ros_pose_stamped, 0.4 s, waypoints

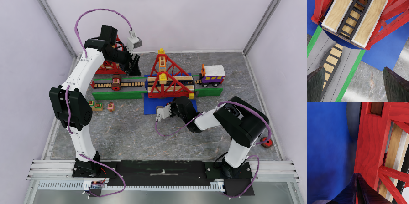R 360 -82 39, 75 43 -50, 51 9 85, 0. L 428 111 214, 24 -72 -65, -86 -47 20, 60. Camera -110 4 850, 49 3 -87, 1 -100 -3
right_pose: {position: {x: 0.3596, y: -0.0821, z: 0.0393}, orientation: {x: 0.497, y: 0.708, z: 0.454, w: 0.211}}
right_gripper: {position: 0.0000}
left_pose: {position: {x: 0.4281, y: 0.1113, z: 0.2135}, orientation: {x: 0.801, y: -0.426, z: 0.305, w: 0.288}}
left_gripper: {position: 0.0604}

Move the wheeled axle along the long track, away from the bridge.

right_pose: {position: {x: 0.3596, y: -0.0821, z: 0.0396}, orientation: {x: 0.499, y: 0.708, z: 0.452, w: 0.214}}
left_pose: {position: {x: 0.4328, y: 0.1661, z: 0.1972}, orientation: {x: 0.897, y: -0.263, z: 0.317, w: 0.160}}
left_gripper: {position: 0.0555}
